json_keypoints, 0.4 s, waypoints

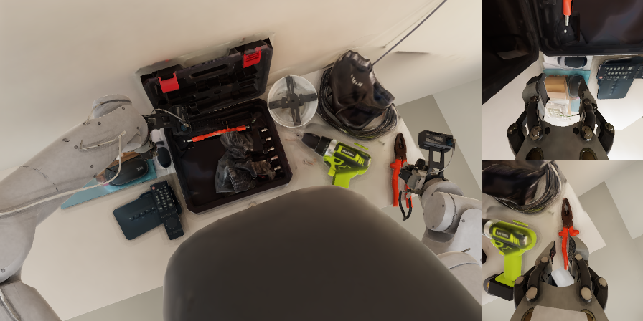R 225 -467 97, 54 -24 -80, -48 -87 -6, 24. L 502 142 109, 15 -8 -99, -99 7 -15, 58. Camera 170 12 1007, 23 -8 -97, -33 -94 0
{"right": {"points": [159.8, -438.2, 193.3, 235.4, -448.3, 98.1, 214.3, -486.6, 95.5]}, "left": {"points": [484.7, 151.6, 227.0, 463.8, 144.9, 102.7, 540.7, 139.2, 114.6]}}

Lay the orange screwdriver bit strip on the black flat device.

{"right": {"points": [159.8, -438.1, 193.2, 235.9, -447.4, 98.1, 214.0, -487.3, 95.4]}, "left": {"points": [471.9, -2.4, 192.8, 451.3, -16.5, 69.1, 527.7, -24.0, 81.7]}}
